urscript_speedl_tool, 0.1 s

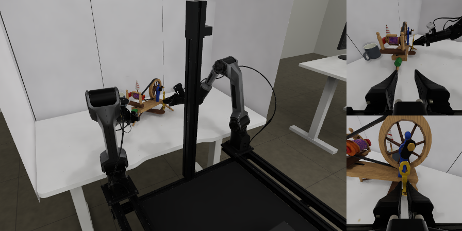R -44 617 1240, -85 31 43, 46 1 89, 9. L -201 579 1010, 31 37 87, 94 1 -34, 41. Camera 705, 0 50 87, 100 0 0

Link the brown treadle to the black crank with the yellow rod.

speedl(in_tool([0.043, 0.000, -0.006, 0.04, 0.12, 0.11]), a=5) # right
rq_move(255) # right
speedl(in_tool([0.000, 0.000, 0.000, 0.00, 0.00, 0.00]), a=5) # left
rq_move(149) # left
